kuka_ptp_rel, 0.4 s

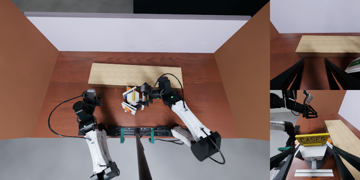R joints 25 71 51 -23 -56 -35, 223 3 237, 3 92 -38, 100 -5 -4, 98. L joints 29 29 25 -21 26 11, 249 291 209, 93 -3 -37, -3 -100 0, 49. Camera 23 32 896, 34 -1 -94, 1 -100 1

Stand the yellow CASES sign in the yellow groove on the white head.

R: PTP_REL {A1 -8.63, A2 -5.51, A3 -2.50, A4 -3.29, A5 1.71, A6 0.10}
R: GRIP(98.3)
L: GRIP(49.6)
